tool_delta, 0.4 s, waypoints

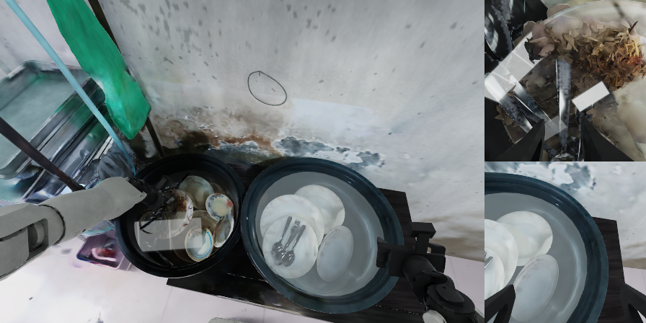R 403 624 184, 21 62 76, 98 -17 -13, 89. L -342 931 439, 16 97 20, 78 0 -62, 31. Base. Head 8 55. Camera 1722, 0 82 58, 100 0 0

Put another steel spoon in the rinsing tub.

R500500500 L499497505500500500501 B500500500
